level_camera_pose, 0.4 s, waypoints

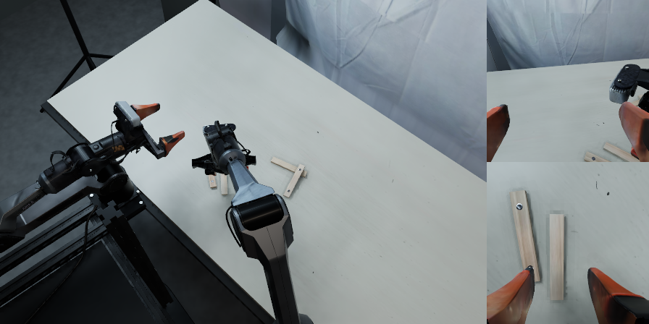R -47 1010 583, 0 97 23, 100 -1 5, 45. L -191 873 643, 77 17 62, 63 2 -78, 100. Camera 1074, 0 86 51, 100 0 0
R488753396500597523600499505045 L452718411577517562563502422100

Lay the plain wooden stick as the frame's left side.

R487754397499597523600500507046
